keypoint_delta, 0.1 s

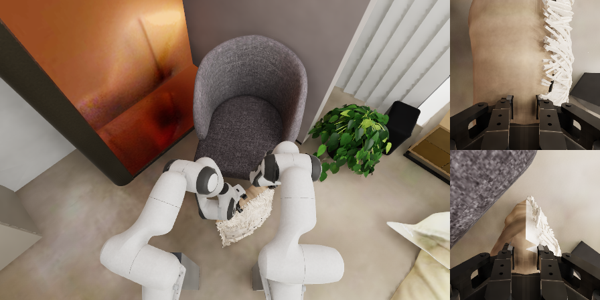R 234 1524 579, 3 99 -16, 59 -15 -79, 22. L 43 1514 443, 25 97 0, 59 -16 -79, 22. Camera 1961, -2 88 48, 100 2 0

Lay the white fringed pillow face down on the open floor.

R501497499515497481489503516 L499500500487503518513496483
